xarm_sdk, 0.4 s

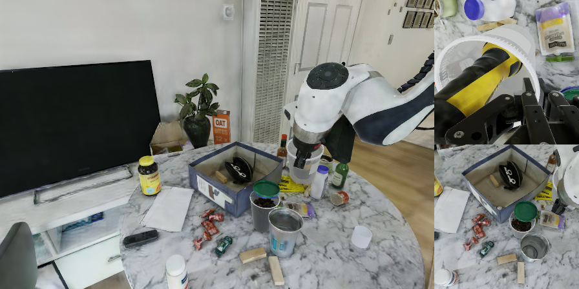R 518 1 237, 26 -46 -85, -23 83 -52, 10. Camera 267 607 601, 65 -62 -45, -70 -71 -2
arm.set_servo_cartesian([518.0, 1.3, 237.2, -148.6, 6.3, -160.8])
arm.set_gripper_position(98)

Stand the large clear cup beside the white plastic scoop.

arm.set_servo_cartesian([479.2, 18.6, 227.1, -149.7, 8.8, -161.3])
arm.set_gripper_position(87)
